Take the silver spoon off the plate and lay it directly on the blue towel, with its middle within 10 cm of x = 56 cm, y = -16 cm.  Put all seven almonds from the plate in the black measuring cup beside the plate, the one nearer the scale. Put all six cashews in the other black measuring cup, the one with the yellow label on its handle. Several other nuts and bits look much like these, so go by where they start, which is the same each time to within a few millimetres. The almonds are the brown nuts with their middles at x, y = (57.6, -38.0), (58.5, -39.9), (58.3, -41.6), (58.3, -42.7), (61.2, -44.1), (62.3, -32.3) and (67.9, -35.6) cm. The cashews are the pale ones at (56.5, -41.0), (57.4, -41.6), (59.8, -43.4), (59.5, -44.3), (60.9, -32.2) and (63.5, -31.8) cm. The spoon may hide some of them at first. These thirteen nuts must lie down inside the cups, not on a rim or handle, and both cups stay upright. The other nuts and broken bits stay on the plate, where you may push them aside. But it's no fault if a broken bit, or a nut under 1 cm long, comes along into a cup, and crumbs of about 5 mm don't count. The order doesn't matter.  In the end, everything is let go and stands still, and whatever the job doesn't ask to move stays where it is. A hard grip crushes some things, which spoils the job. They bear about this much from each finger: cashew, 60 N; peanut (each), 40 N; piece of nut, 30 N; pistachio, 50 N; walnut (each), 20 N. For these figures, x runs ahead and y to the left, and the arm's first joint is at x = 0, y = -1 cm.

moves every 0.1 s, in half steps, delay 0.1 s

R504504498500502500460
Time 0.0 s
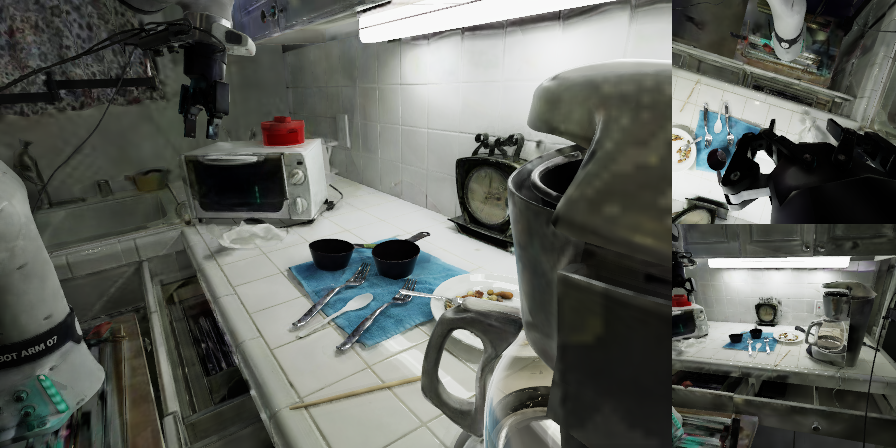C521 R431531439481596478428502570089e362456368

R509506495499502498460
R532522484502510495460
R555536472503516492460
R553534473503514492463
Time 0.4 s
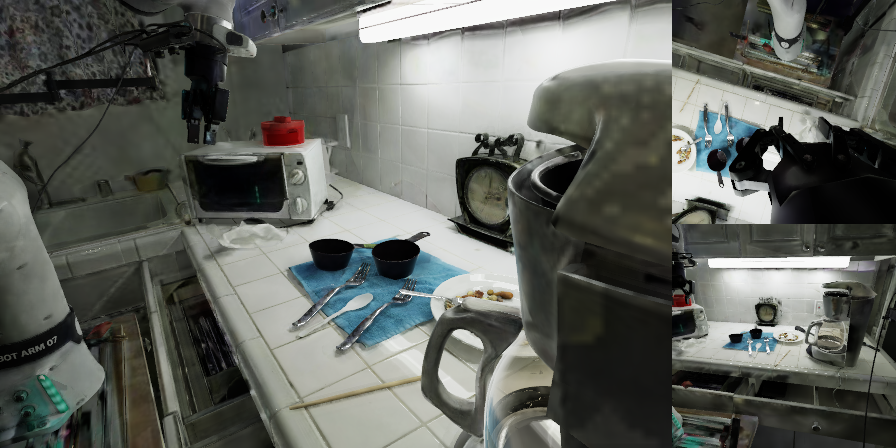C521 R432532438481596479429502571060e362456368

R561540466502518490473
R566542466503518487483
R575548462503522485494
R561540466503518487500
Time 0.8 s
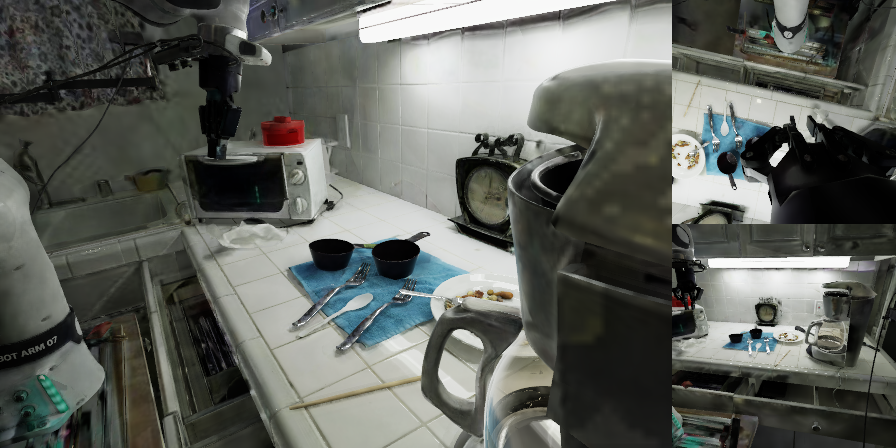C521 R440538434483597482435503576027e362456369

R562542464503520489500
R567544464503520487500
R577548461503522487500
R563540465501518488500
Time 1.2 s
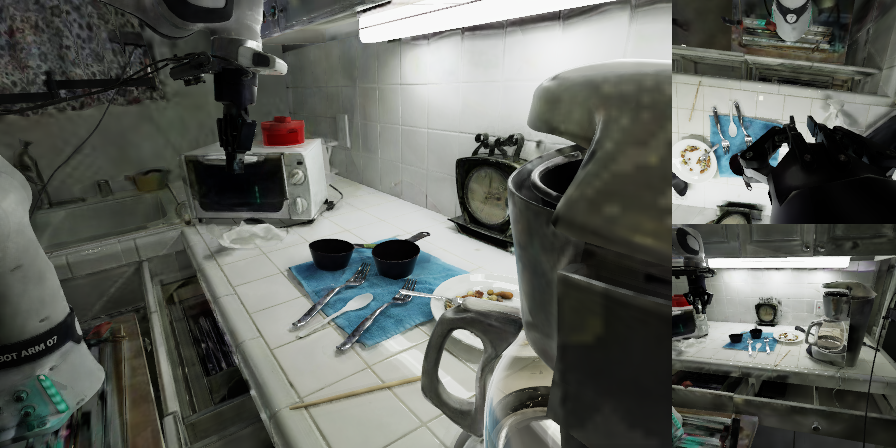C521 R449544429486598486443504582028e364455369

R565542465502520490500
R569544465503522487500
R577550461504524487500
R563542465503520489500
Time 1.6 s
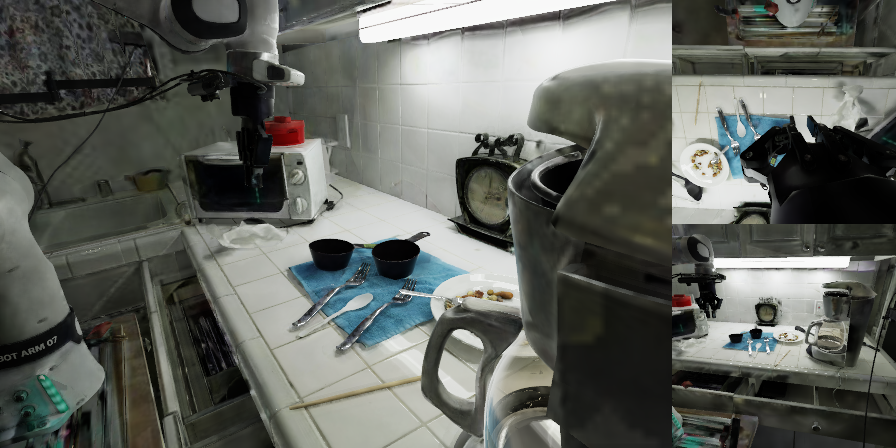C521 R458551424488599489451504587028e367455371

R564544463502520490500
R569544463502520490500
R578548460503522487500
R565542465502518490500
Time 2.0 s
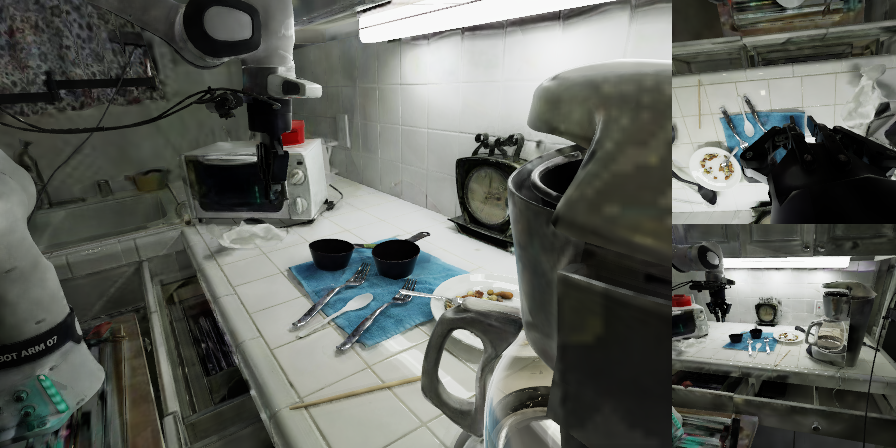C521 R467557419491599493460503592028e371455372

R567544464502520490500
R569546463503522492500
R577548458503524489500
R565540465503520492500
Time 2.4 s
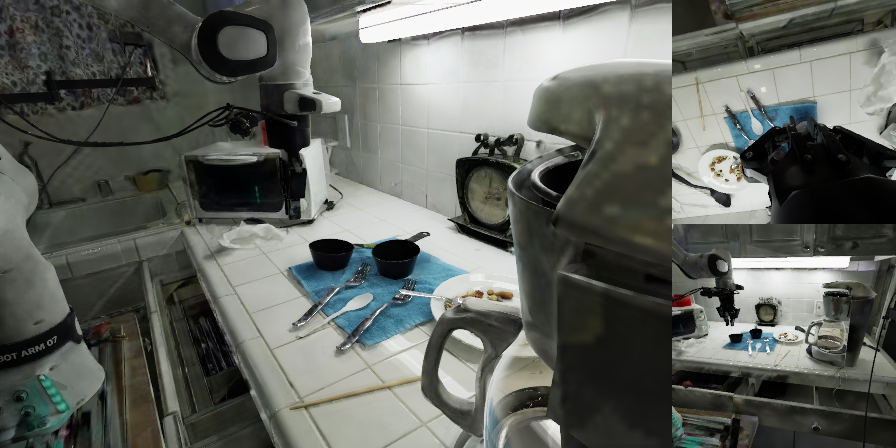C521 R477564414494600496469502595028e376455374

R569538465503520492500
R574536464504522494500
R584536462505524493500
R569526472504520494500
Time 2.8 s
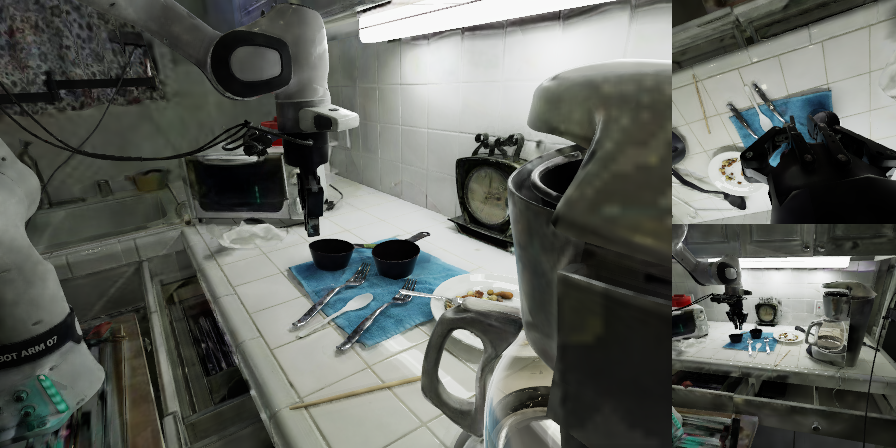C521 R485570408497600498479502598028e383455376

R575520471504522495500
R580512472503524496500
R588508471504526498500
R596504464504528498500
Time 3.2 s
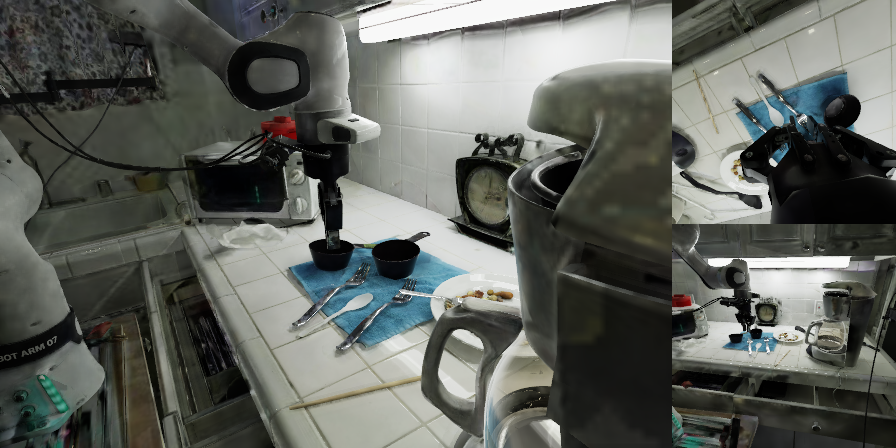C521 R494573403499600498488501599028e390456377

R602504462504530498500
R598504463502528499500
R598502463503528501500
R598502463503530501500
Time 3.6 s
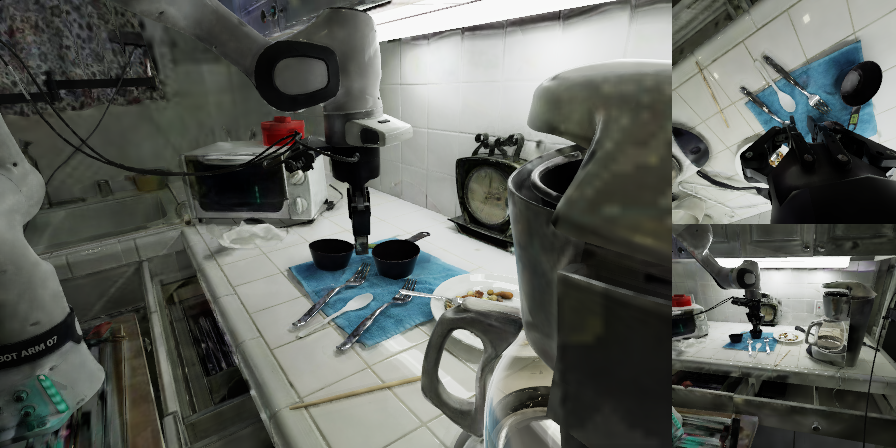C521 R507574396501600499501501600028e398459379

R592500464502528504500
R584506466502526504500
R573510472501524506500
R562514477503520505500
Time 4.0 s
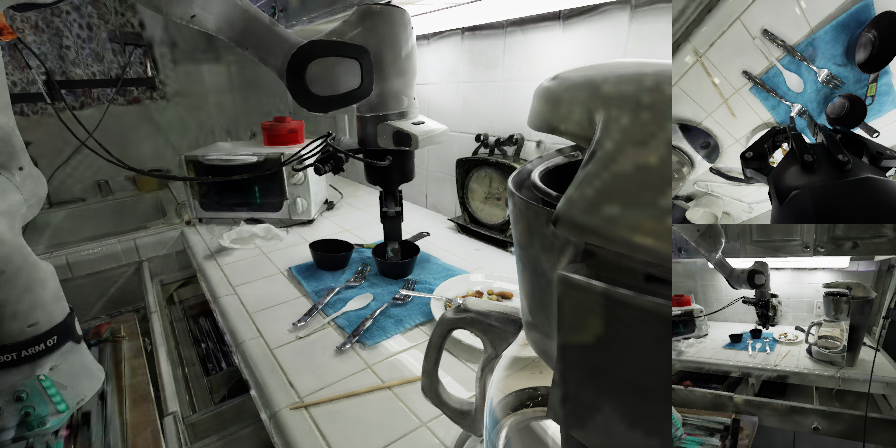C521 R519574390502600499513500599028e407462380

R547512483503516505500
R533516490502512504500
R521516494502510504500
R515516499502508504500
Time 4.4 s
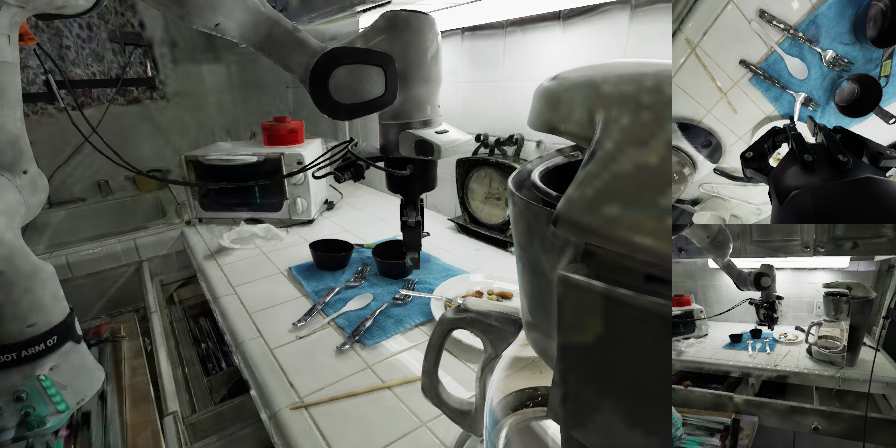C521 R525577387501600499519500598028e414465381

R513516500502506504500
R514516497501506502500
R514512497503506501500
R513512498503506501500
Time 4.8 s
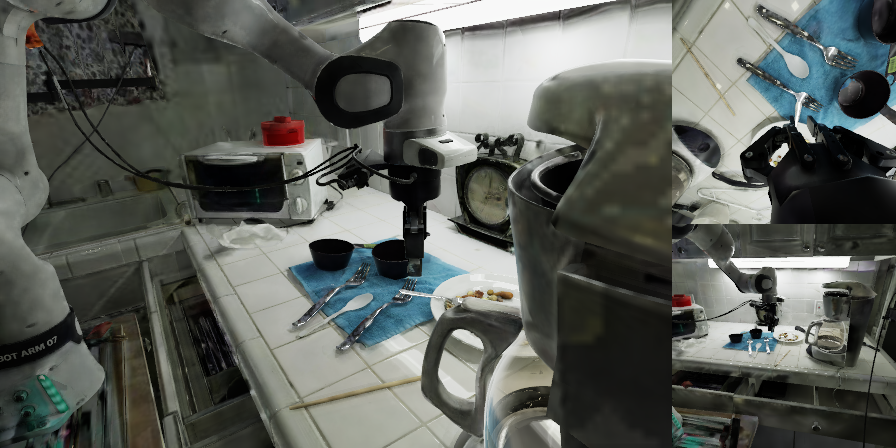C521 R526580387500600499520501598028e416467382

R513512498
R513510500
R513506500
R516502501
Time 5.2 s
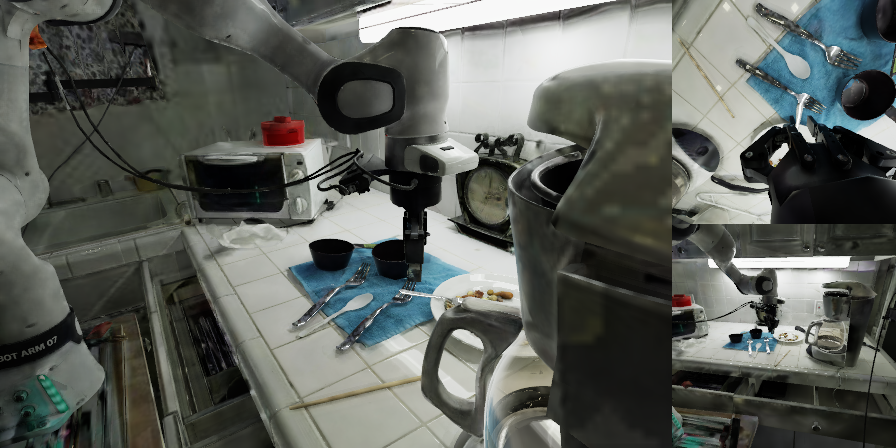C521 R526582387499600499521501598028e417467382

R516498501
R516498501
R513498500
R511498499
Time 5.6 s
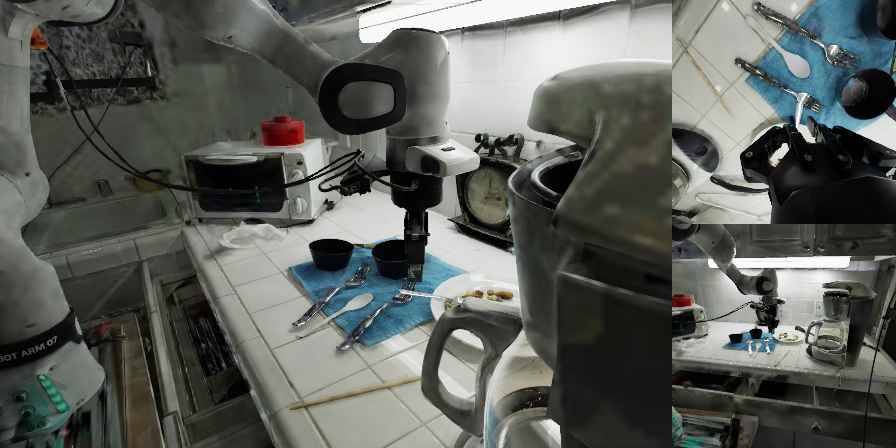C521 R526582387499600500521501598028e417468382

R508500498
R504500500
hold
hold
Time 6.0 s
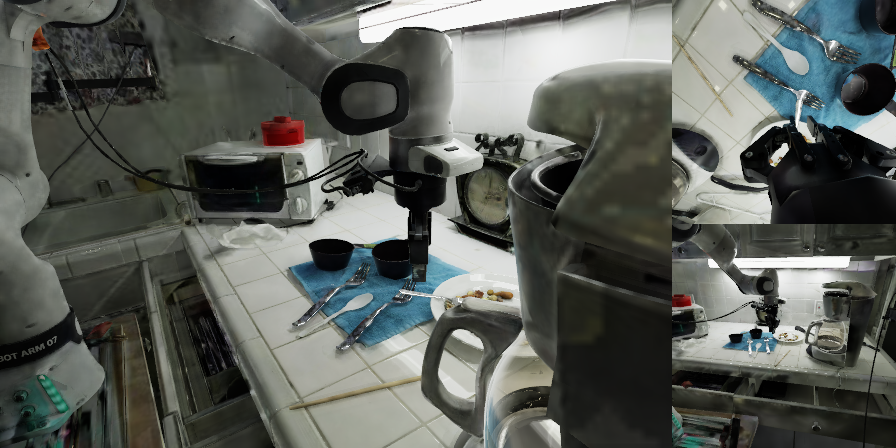C521 R528582387500600500523500597028e418468382

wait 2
R498506501
R498512501
R499524503500502500500
R499532503
R497540504
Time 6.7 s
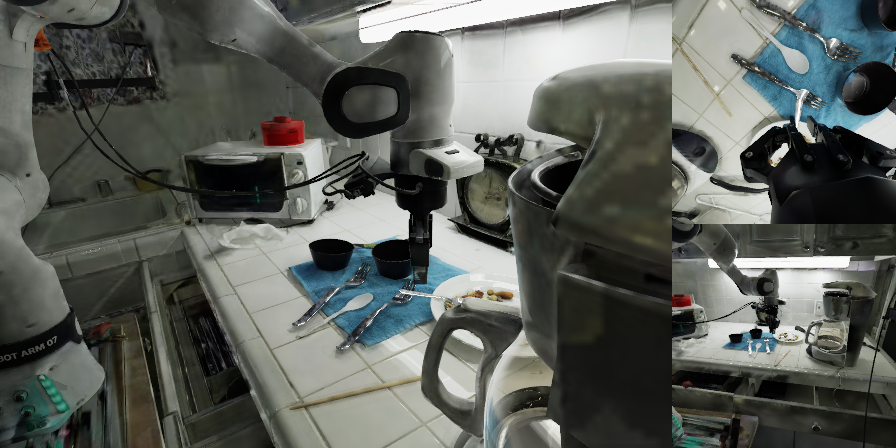C521 R528584387500600500523500597028e419469382

R496542502
R495536503
R492530502
R490518503500500500471
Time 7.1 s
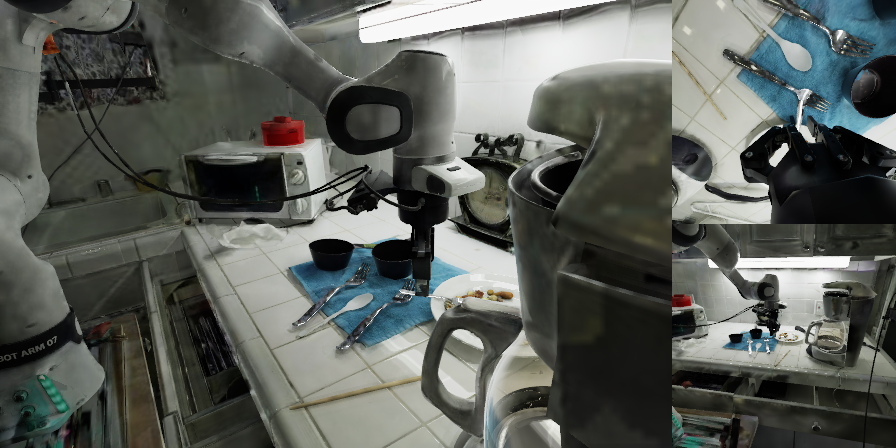C521 R529589387500600500524500597028e421471383

R490508503500500500471
R490502503500500500475
R490500503500500500486
R490500503500500500489
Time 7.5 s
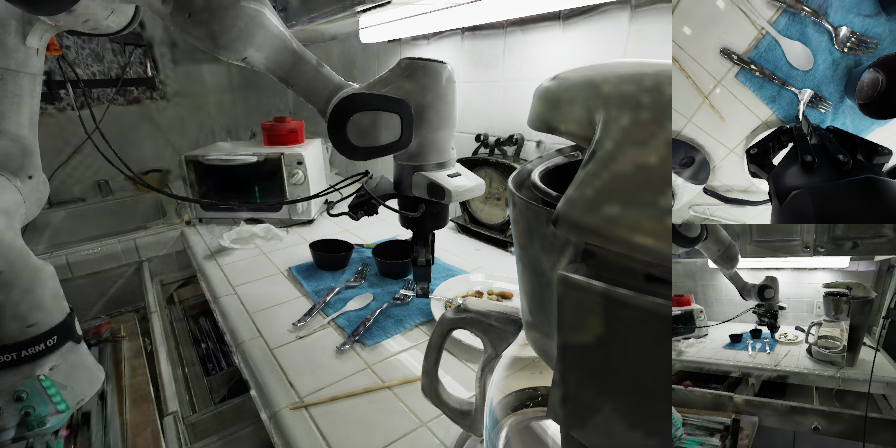C521 R529591387500600500524500597010e422471383

R490500503500500500489
R490500503500500500489
R490500503
R490500503
R490500503
R490500503
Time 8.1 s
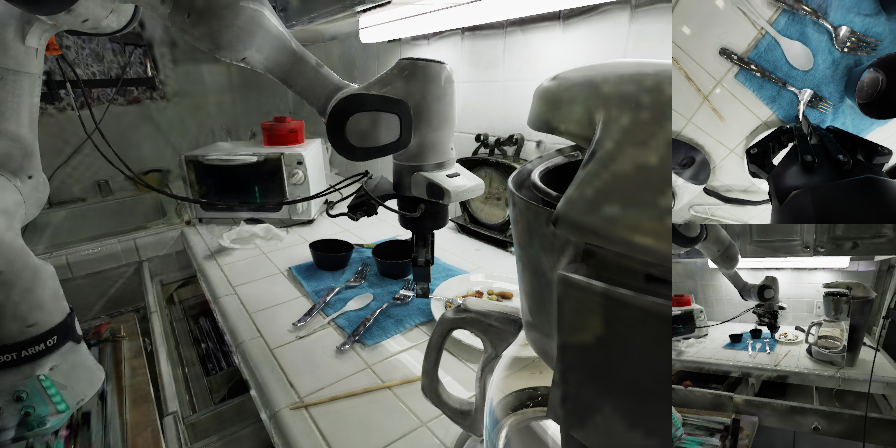C521 R529591387500600500524500597010e422471383

R493500504
R495500503
hold
hold
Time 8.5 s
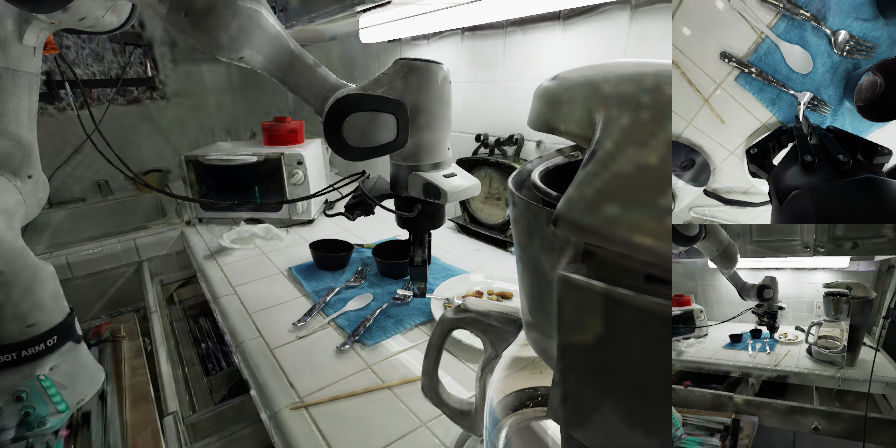C521 R528591387500600500524500597010e421471383

R500496500
R502494499
R502486499
R502476499
R502466499498500496490
R501456497499500494490
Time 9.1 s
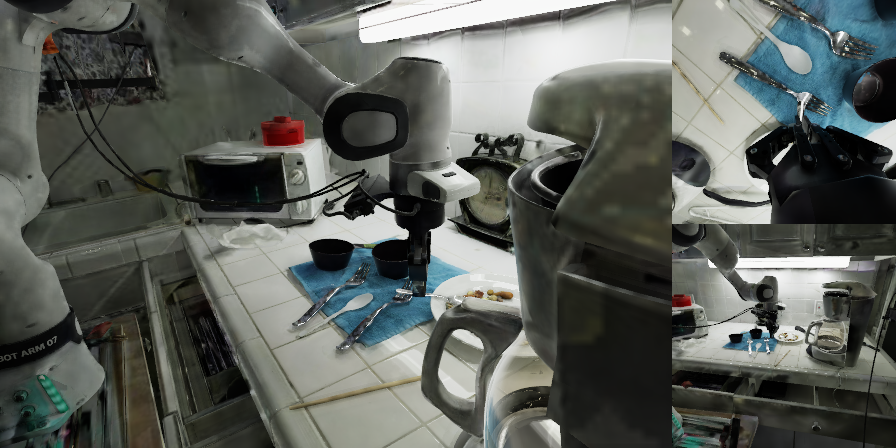C521 R528590388500600500524500597010e421470383

R499446494496500488490
R498440492494500483490
R500448491494500483490
R497458490494500488490
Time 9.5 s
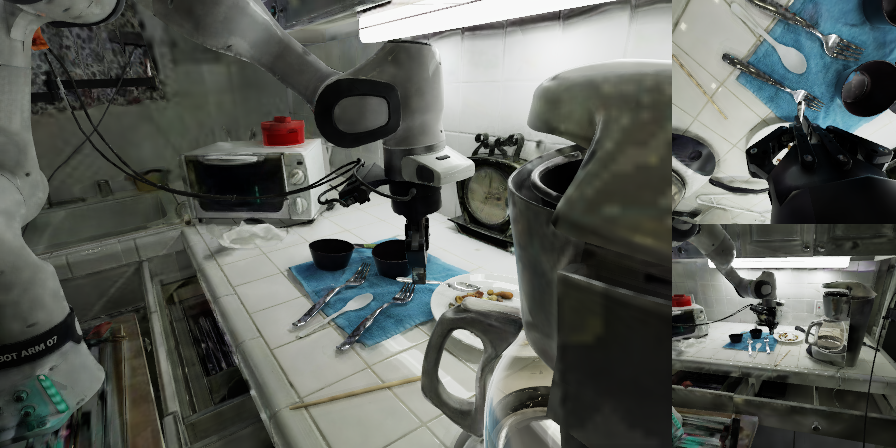C521 R528584389505600500525499597010e417468382

R498472487495500491490
R503482485495500494490
R507490483495500496490
R508492485
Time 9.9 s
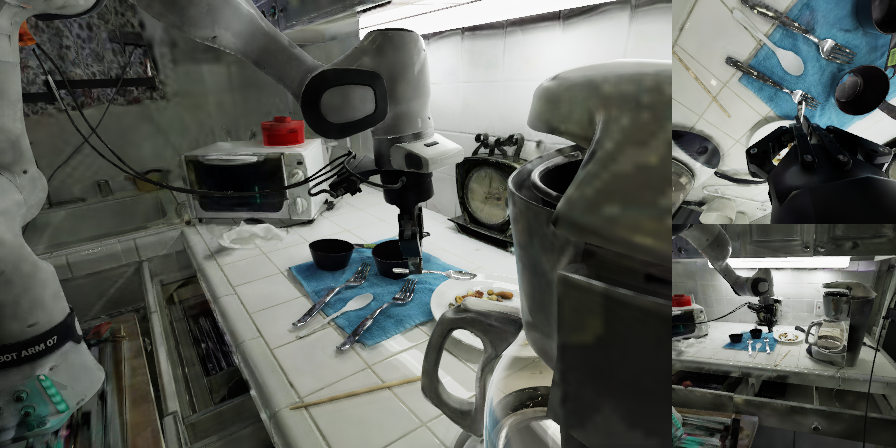C521 R526581389508600499525499597010e413465382

R511492486
R511490486
R510490488
R507492492
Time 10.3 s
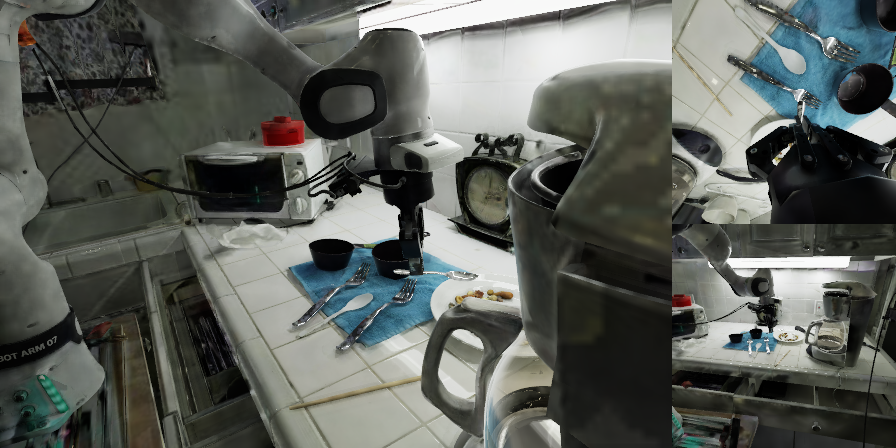C521 R527581388509600498525499597010e413465382

R505494497
R504498500
hold
hold
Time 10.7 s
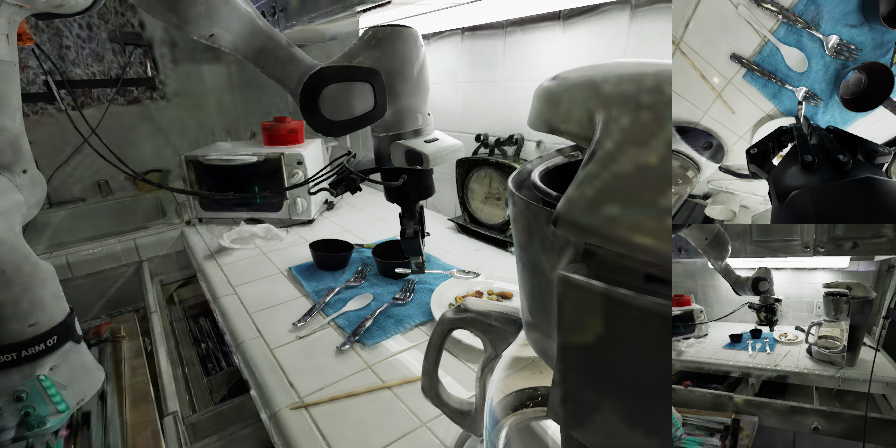C521 R527580387510599497524500597010e413465382

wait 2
R500502500500496500490
R496502502
R485502505501484502490
R471500510499472503490
R455500514499460503490
R440498519501450502490
R429494523502446504490
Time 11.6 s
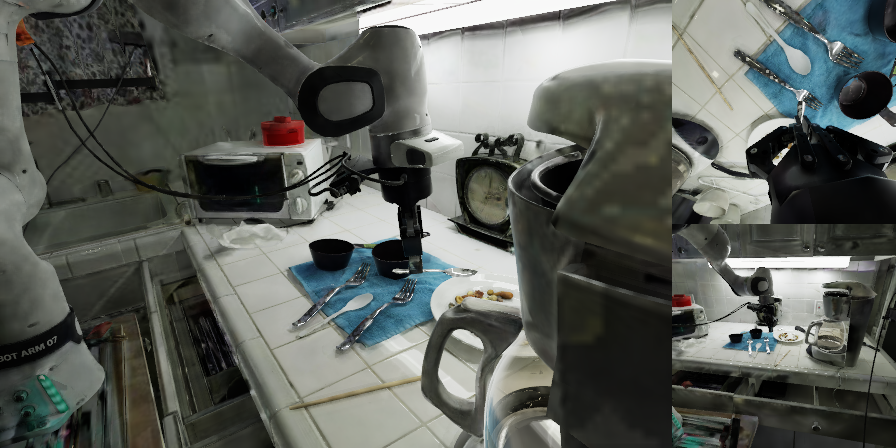C521 R526580388509600497513501599010e412464381

R424492523503444501490
R423490521503442501490
R423492521504442500490
R422492519504442500490
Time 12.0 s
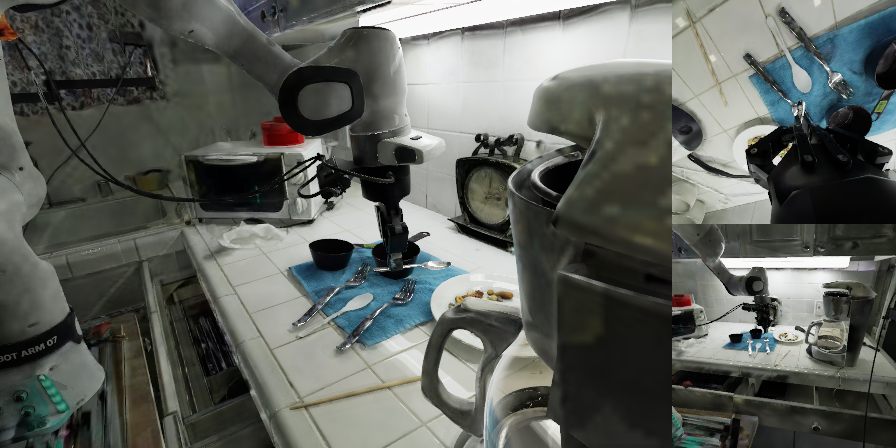C521 R517580391508600499487502599010e406462380

R425492520504442498490
R426492522505442497490
R426492522505442497490
R424492523505442497490
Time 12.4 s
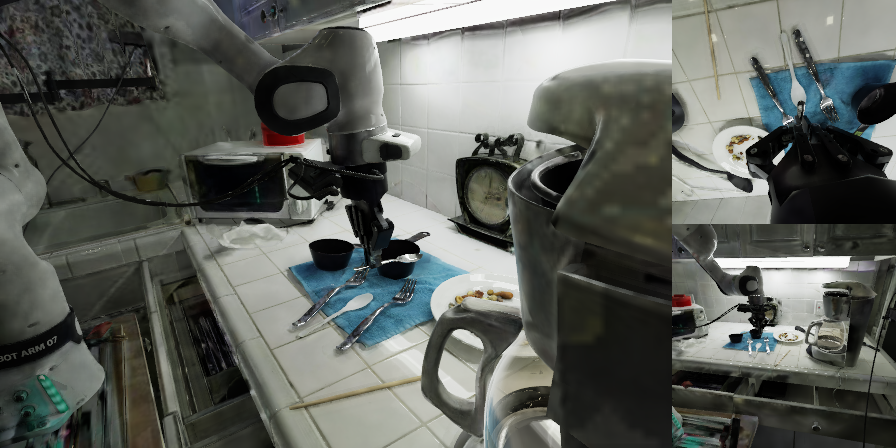C521 R509579394507600501461502592010e399459379

R425492525505442497490
R426492527508444498490
R429492527508444498490
R438496527510452497490
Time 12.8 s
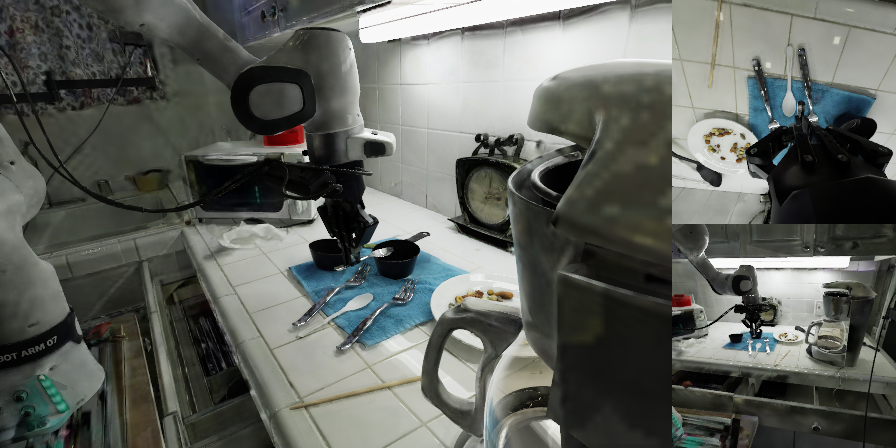C521 R500579396506600503437502578010e393457377

R445500528509460495490
R460518536507472496490
R473536543507482496490
R483548551506490499490
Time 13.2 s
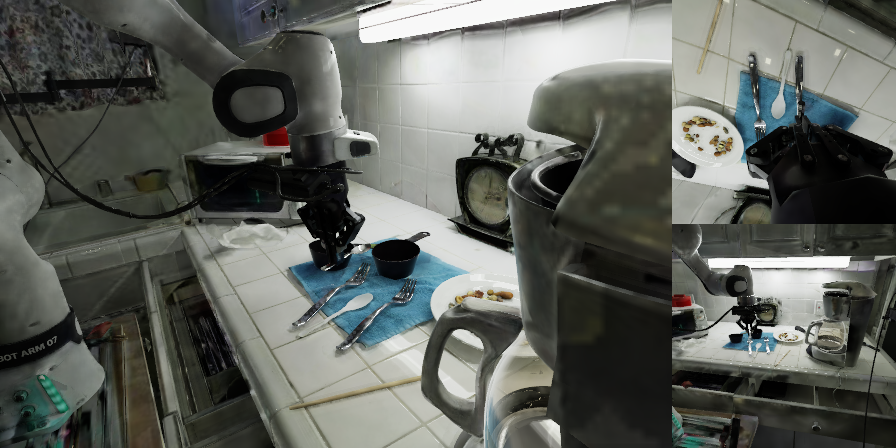C521 R494579399506600505424501565010e389456376

R491554549506494499490
R499550541506496499490
R500546536506498499490
R502538530
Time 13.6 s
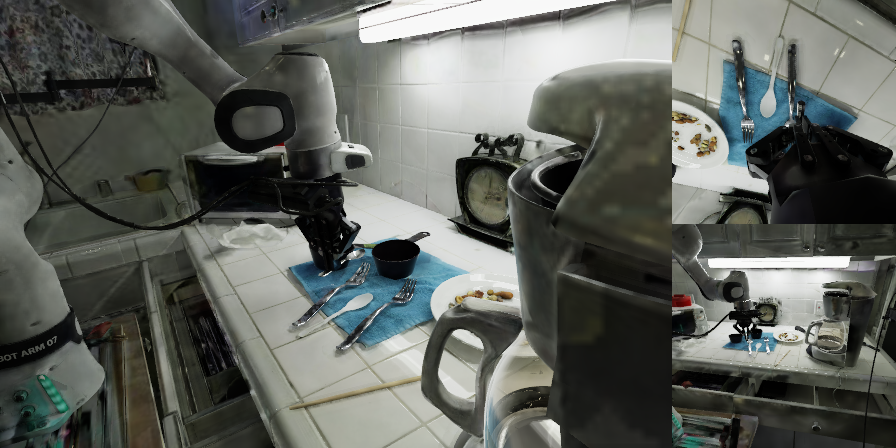C521 R492586405506600506422501563010e391457378

R501532529
R500528527
R499524525
R500522522
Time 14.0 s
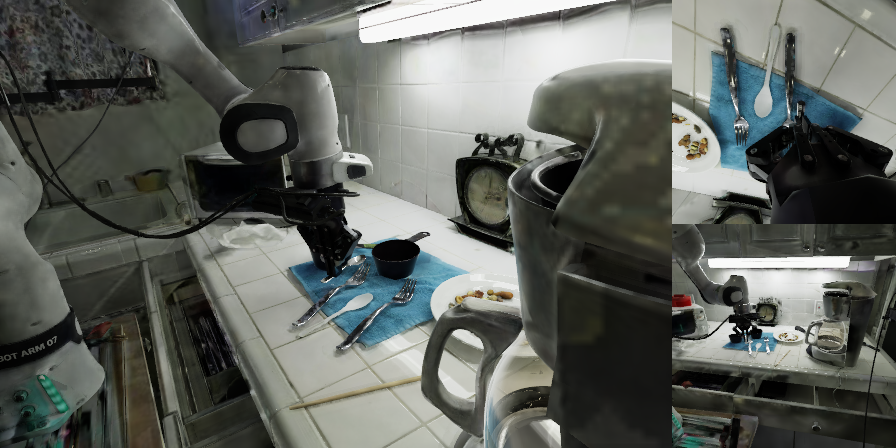C521 R493590407507600506422501562010e395458380

R500522522
R500522522
R501518520
R500514518504502500514
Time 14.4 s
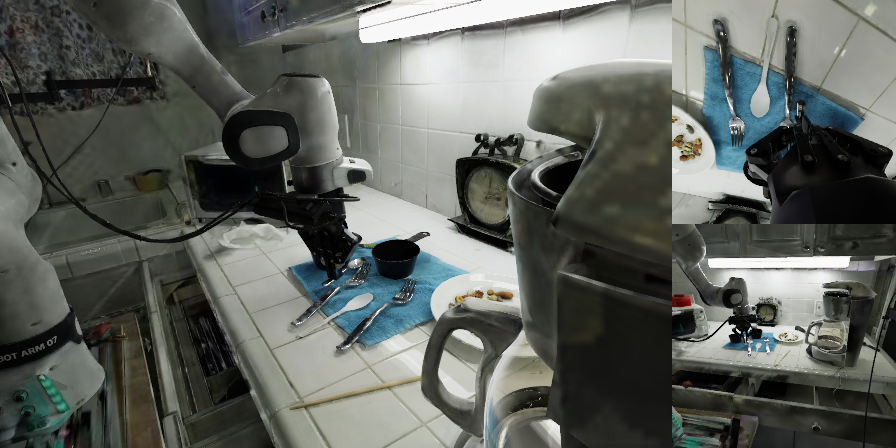C521 R493592409507600506421501562010e396458380

R501510515504502500508
R501506515504502500508
R500506513
R500504513
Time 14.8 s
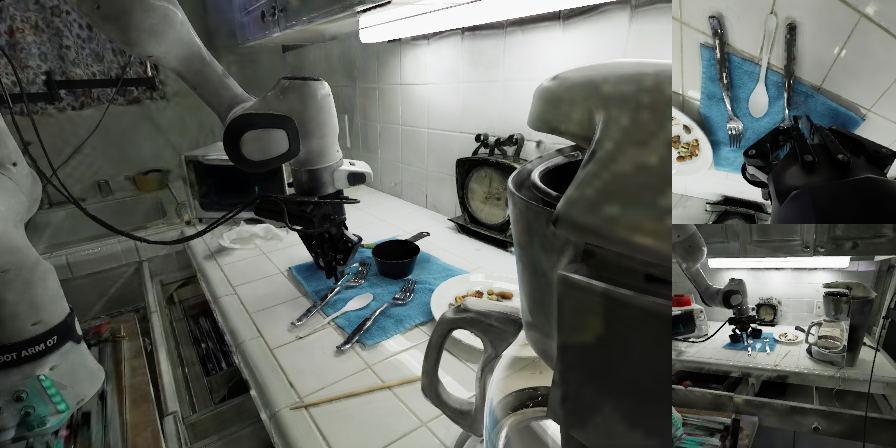C521 R493593409507600506421501562018e397458381

R501506511
R501504506
hold
hold
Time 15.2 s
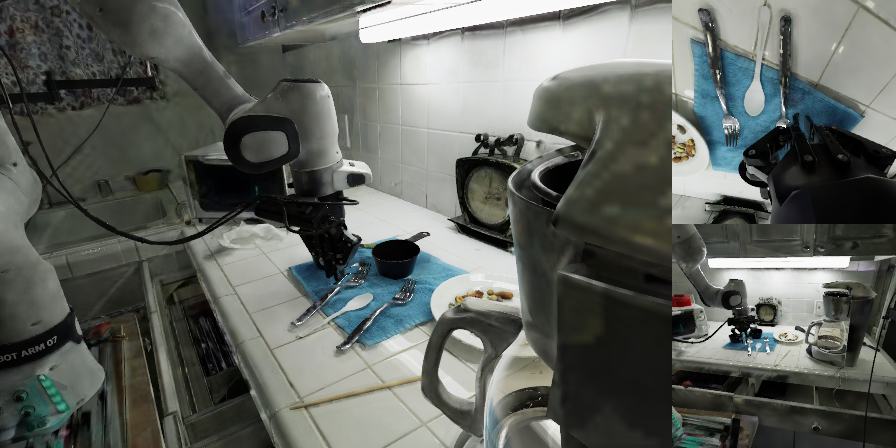C521 R492593411507599508422500563018e397458381

R503500496
R503498496
R503498496
hold
hold
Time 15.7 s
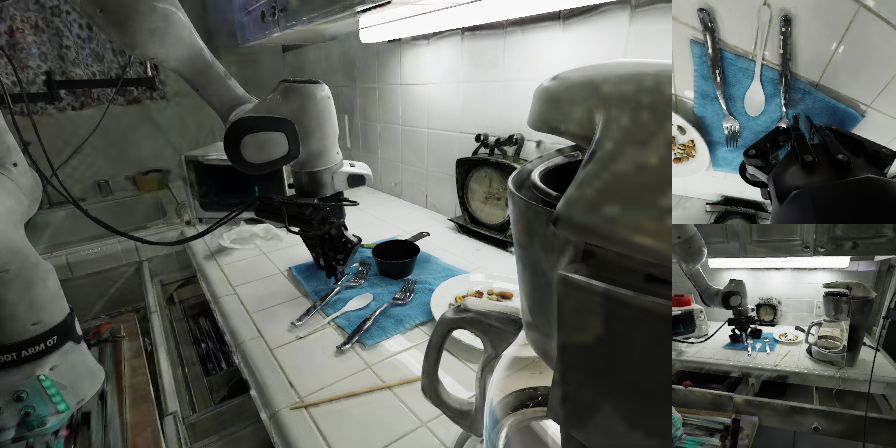C521 R493594411507599508422500563018e398458381

hold
hold
hold
R497490499
